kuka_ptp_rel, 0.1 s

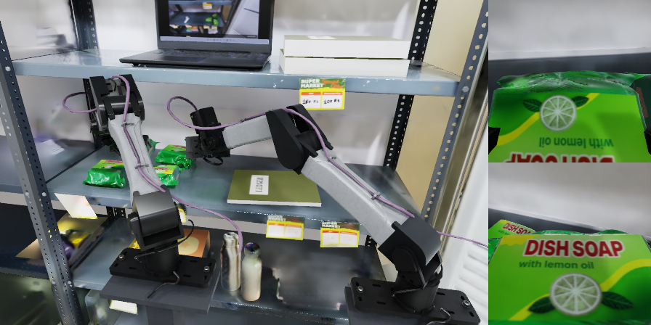R joints 52 157 132 -4 28 16, 495 278 93, 85 31 -43, 34 -94 -2, 84. L joints 40 145 108 -8 38 28, 537 545 57, 82 -11 -56, -10 -99 5, 84. Camera -458 0 498, 90 14 -42, 16 -99 2

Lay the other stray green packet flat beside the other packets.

R: PTP_REL {A1 0.00, A2 0.82, A3 0.79, A4 0.56, A5 0.01, A6 -0.16}
R: GRIP(43.3)
L: PTP_REL {A1 0.05, A2 0.13, A3 0.32, A4 -0.40, A5 0.02, A6 0.27}
L: GRIP(43.9)
